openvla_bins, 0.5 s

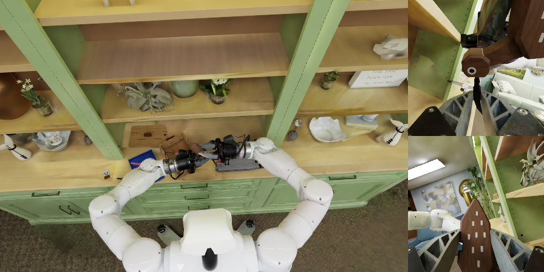R -14 67 1088, -99 -1 -17, -12 -63 77, 40. L 23 105 1185, 97 -23 -2, 13 63 -77, 9. Camera 1265, -2 -54 -84

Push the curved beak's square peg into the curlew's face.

128 128 128 128 128 128 0 124 126 127 130 129 124 0
